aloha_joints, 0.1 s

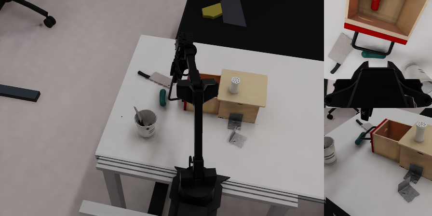R joints 15 28 -16 13 80 83, 366 135 131, -12 19 -98, -94 -33 5, 32. Camera -529 -17 1118, 60 13 -79, 21 -98 -1
[0.266, 0.491, -0.284, 0.219, 1.396, 1.454, 0.56]

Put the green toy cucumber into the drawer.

[0.316, 0.588, -0.405, 0.204, 1.493, 1.348, 0.57]
